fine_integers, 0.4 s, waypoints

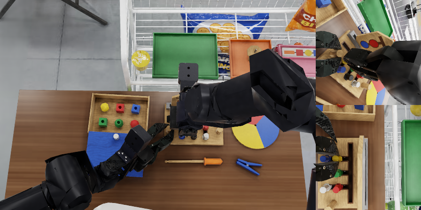R 411 -85 47, 11 0 -99, -4 -100 0, 13. L 402 -47 50, 57 -61 -55, -73 -68 0, 16. Camera 148 -12 1070, 31 0 -95, -2 -100 0
41100,-8542,4668,31351,-566,1721,1319,40199,-4664,4970,22638,-9893,12270,1605

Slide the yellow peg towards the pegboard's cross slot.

41955,-8490,4791,31353,-597,1748,372,39814,-4258,4097,22820,-9968,12024,0
